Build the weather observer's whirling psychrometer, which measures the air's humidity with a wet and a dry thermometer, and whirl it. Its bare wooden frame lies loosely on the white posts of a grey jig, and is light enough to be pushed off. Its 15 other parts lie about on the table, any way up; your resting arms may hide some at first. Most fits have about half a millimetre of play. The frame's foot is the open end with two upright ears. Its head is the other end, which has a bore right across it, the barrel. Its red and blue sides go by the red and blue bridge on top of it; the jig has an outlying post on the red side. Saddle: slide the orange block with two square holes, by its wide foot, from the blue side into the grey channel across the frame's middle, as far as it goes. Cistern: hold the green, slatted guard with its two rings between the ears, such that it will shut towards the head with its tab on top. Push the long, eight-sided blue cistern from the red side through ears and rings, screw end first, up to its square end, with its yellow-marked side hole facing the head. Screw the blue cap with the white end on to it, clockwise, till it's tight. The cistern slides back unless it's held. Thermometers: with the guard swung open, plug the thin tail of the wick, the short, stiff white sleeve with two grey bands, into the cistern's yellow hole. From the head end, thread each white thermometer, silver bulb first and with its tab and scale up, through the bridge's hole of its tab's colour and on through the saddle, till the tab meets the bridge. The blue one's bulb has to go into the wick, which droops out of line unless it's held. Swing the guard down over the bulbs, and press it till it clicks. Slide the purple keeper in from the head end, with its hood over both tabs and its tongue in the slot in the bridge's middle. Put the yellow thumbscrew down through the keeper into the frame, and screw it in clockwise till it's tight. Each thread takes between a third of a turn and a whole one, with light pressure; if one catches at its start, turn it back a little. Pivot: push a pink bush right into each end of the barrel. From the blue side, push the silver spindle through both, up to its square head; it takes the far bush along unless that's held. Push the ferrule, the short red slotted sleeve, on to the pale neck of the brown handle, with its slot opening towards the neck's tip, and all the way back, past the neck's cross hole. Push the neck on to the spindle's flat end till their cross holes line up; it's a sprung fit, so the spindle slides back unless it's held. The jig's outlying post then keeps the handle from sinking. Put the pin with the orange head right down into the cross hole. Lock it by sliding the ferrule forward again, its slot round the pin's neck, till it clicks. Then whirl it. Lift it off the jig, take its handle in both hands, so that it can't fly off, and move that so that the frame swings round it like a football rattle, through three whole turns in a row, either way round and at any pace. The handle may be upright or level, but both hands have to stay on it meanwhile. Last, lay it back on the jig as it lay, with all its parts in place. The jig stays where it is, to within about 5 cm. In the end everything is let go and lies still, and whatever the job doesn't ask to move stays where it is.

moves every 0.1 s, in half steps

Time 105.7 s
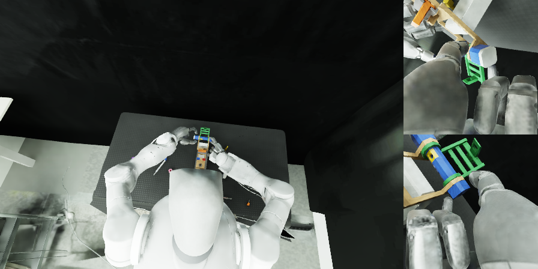C565 R520784368439502579499400501043e591721276 L494782374568574500503497600044e415718291

R535500458 L489438495497500497478
R537498459 L515418489494500493478
R523500477 L548406479491502490491
R509502495 L569406471490502487500
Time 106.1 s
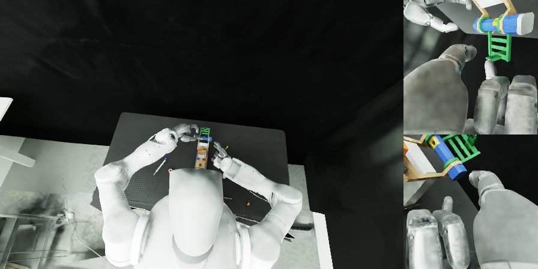C565 R526784362439502579499400501043e597720272 L500765370572569496503502600022e409713290

L583414459486502487500
L586426450481502490500e509478519
L586442436474502494500e513480521
L581454428471498496500
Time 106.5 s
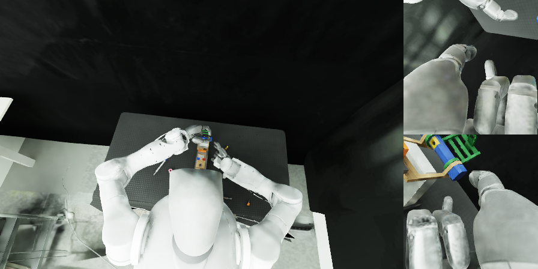C565 R526784362439502579499400501043e597720272 L518751358576563485504519598022e411710294

L555486417465492507500
L533510412461488516500
L495538424464484524500e497452523
L466556438469482528500e500370552
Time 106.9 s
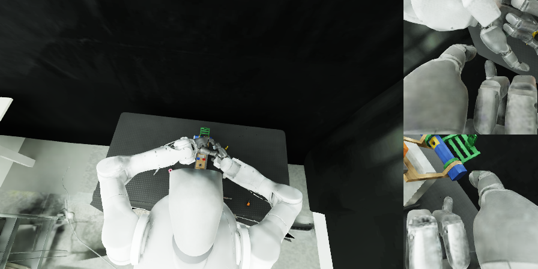C565 R526784362439502579499400501043e597720272 L522756340569567473490545589022e413703297

L436556466478478532500
L423554481483476534500
L417556487489476532500e530398521
L414550494491478531500
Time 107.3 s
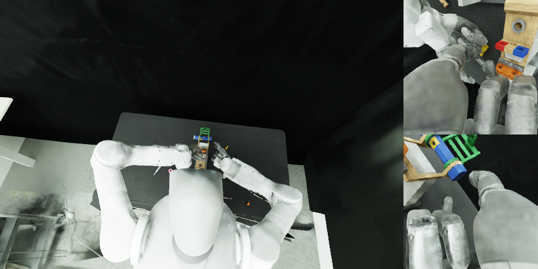C565 R526784362439502579499400501043e597720272 L505769335556579475463551578022e417679304

L407548500494476530500
L403546503496476531500
L400540505496476531500e539448506
L399536507498476530500
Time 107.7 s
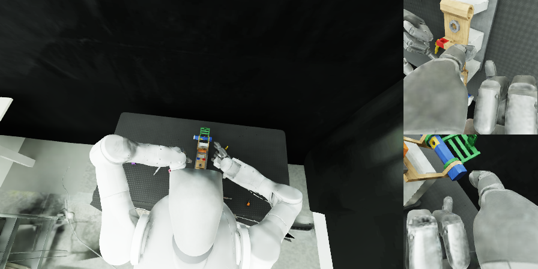C565 R526784362439502579499400501043e597720272 L483779335540589481439542567022e423668305

L400534510502476527500
L396534510502474527500
L398538511504474528500e540492508
L399542512504474528500e541506511
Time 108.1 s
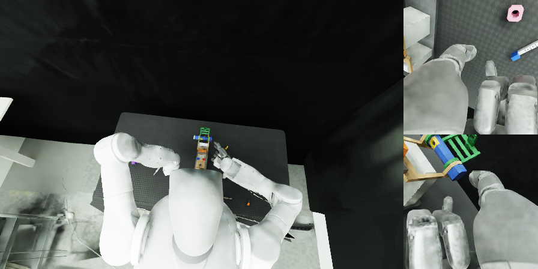C565 R526784362439502579499400501043e597720272 L461788337524596488420527553022e429666306

L422538510504480521500
L439536505505484515500
L469520502501492507500
L492504499e516498503
